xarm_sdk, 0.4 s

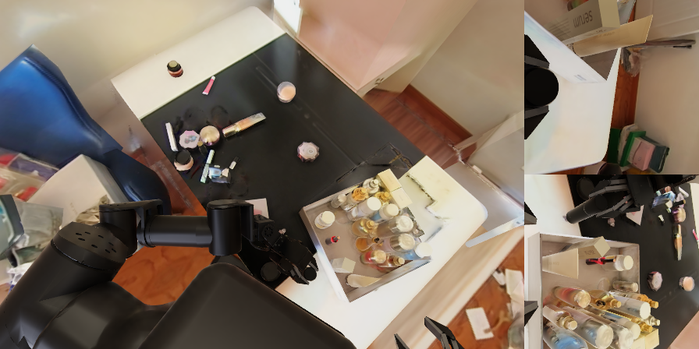R 220 -313 252, 40 58 -71, 82 -57 0, 71. L 215 -89 124, -11 -82 -56, -99 13 0, 36. Camera 164 31 862, 30 18 -94, 52 -85 0
right.set_servo_cartesian([220.5, -313.3, 252.4, -179.6, -44.7, 54.7])
right.set_gripper_position(569)
left.set_servo_cartesian([215.5, -88.8, 124.3, -179.7, -55.9, -98.0])
left.set_gripper_position(290)

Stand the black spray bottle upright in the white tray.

right.set_servo_cartesian([220.5, -313.3, 252.4, -179.5, -44.8, 54.7])
right.set_gripper_position(571)
left.set_servo_cartesian([215.2, -90.2, 181.6, -179.5, -56.2, -95.3])
left.set_gripper_position(0)
